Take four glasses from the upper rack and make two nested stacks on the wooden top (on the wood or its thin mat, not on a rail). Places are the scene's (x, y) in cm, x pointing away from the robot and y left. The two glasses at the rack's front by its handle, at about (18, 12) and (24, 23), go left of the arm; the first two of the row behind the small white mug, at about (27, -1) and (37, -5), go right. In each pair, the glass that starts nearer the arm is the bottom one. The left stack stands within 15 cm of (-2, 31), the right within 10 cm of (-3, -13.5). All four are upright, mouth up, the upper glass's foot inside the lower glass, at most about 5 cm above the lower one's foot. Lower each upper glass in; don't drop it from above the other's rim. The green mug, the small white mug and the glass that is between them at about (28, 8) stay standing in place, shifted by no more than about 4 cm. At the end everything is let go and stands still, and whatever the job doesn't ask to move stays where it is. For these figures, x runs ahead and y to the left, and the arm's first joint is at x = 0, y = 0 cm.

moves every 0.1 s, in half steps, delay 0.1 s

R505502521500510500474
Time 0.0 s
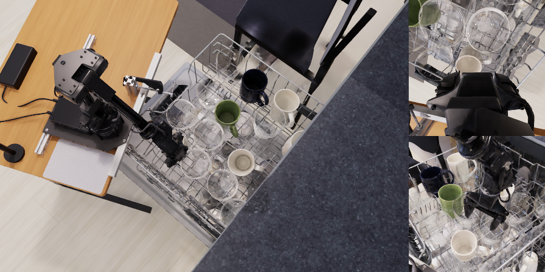C573 R471736312496597525526477594053

R514502535497524497474
R517504555497528497486
R522504562496532495500
R516500541496520495500
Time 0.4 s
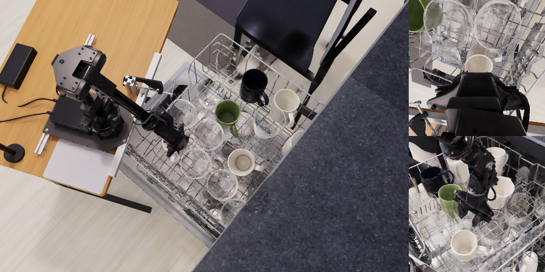C573 R472737321497597524540479589028

R516500541498520494500
R521502554496534495500
R516502545499524496500
R518502547498520494500
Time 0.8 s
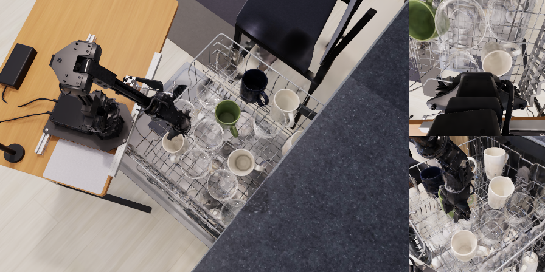C573 R474738332501598522553481583028

R521502556496532495500
R516502547498520494500
R516506539498516494500
R519508536499520496500
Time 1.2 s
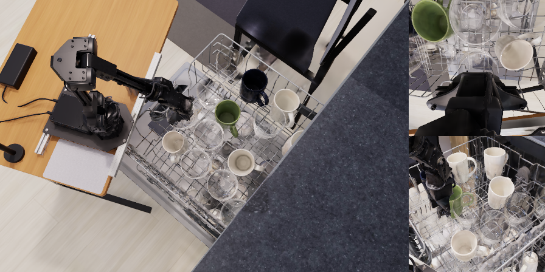C573 R476739343507598519566481573028

R516510535499516498500
R517506526499514496500
R517508519500512494500
R518508515500510494500
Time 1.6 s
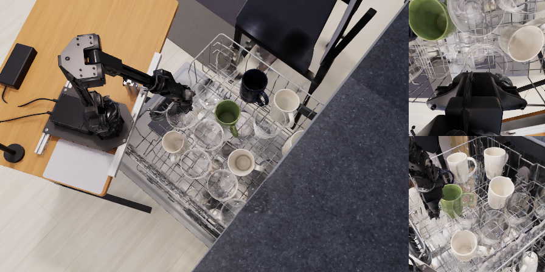C573 R476741349506598517572484567028

R517508511501508496500
R516508509501508496500
R518508509501510496500
R518506511502508495500
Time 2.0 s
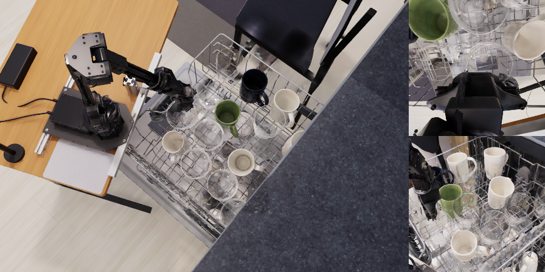C573 R477744351507599515575485565028

R517506511502508495500
R516502505501508496500
R515498501502506495500
R515496499502504495500
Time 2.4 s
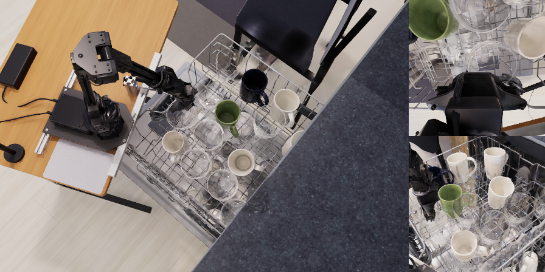C573 R477745353507599515575485564028

R516496499501506496500
R515496499501506496500
R513496502502506495500
R511498501501504497500
R508498499
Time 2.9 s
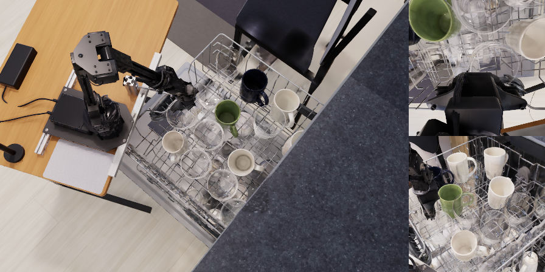C573 R478745353509598515575483564028

hold
hold
hold
R501518502
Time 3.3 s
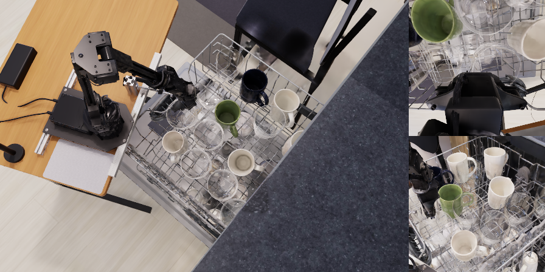C573 R479745353509598516576483563028

R504532505
R503534503
R503526503
R503520503
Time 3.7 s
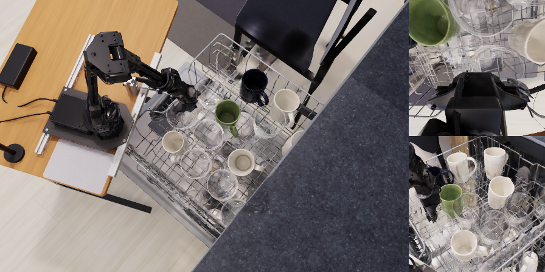C573 R480751353509598515577483562028

R505518502
R503516503
R503514503
R502514506
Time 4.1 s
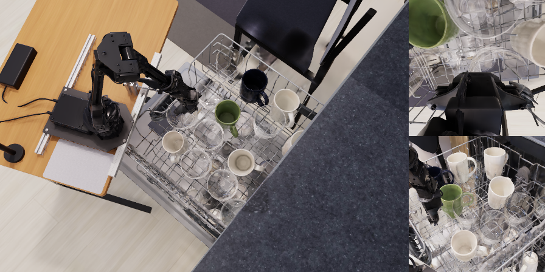C573 R480754354509598515577483561028

R502514506
R501508504501498497472
R501502502499498498472
R498500501500498500486
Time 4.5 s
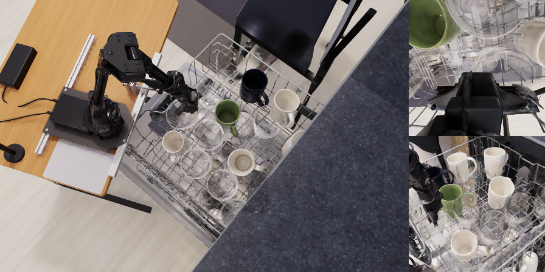C573 R482756355512598516576481562009

R494502500
R493502498499498503495
R496500499499500503495
R496500499
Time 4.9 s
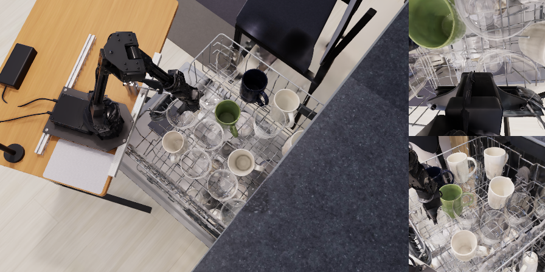C573 R483756355513598516576480562005

R496500499
R496500499
hold
R503488501496500506495
R507476502489500512495
R515464506484498516495
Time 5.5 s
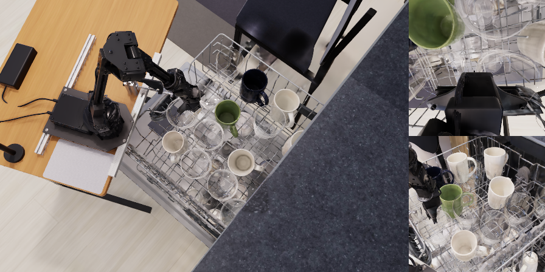C573 R482755355508599513577485562005

R529454511484500514495
R539448516487500511495
R550442521487498506495
R548428522491498503495
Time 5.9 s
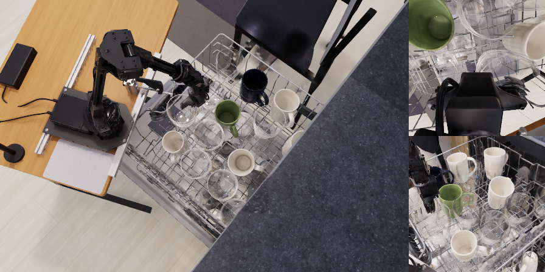C573 R485746355490599498577509563005

R543416521494500502495
R531410534497498497495
R525406547501494491495
R511416570504490492495
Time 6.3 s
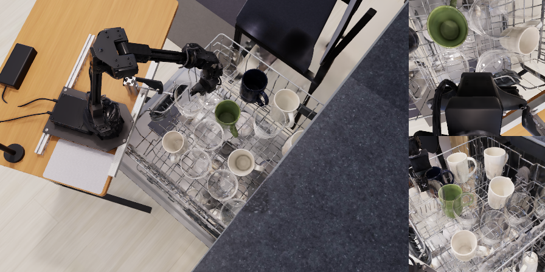C573 R490730361486599493575515564005

R505424589504488492495
R501442589504486492495
R498454579506488492495
R495462572504490494495
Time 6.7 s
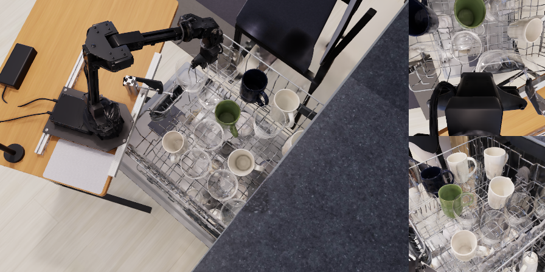C573 R490720374489599492571513570005

R483468567503490497495
R468472568503490497495
R464476561503490497495
R458482555505490496495
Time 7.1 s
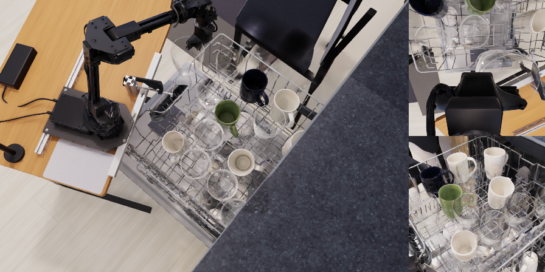C573 R486715386491599491566513574005

R448488552503490497495
R444486551503490497495
R460486533506492498495
R462486530506492498495
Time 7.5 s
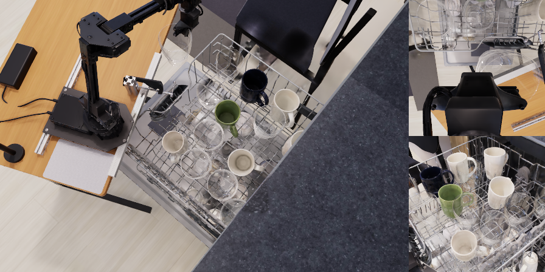C573 R475714396493599491559512580005

R450486538504492499495
R444486545504492499495
R457488534506492498495
R458492531504494499495
